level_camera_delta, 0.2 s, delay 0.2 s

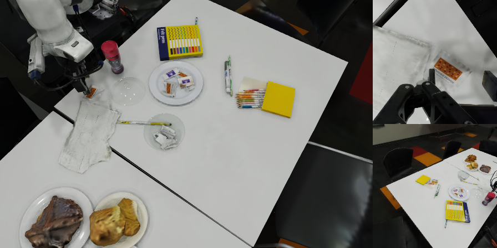R -334 677 503, 1 100 -3, -23 4 97, 65. Camera 716, 0 89 46, 100 0 0

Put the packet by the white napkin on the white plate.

R509502497503423503499
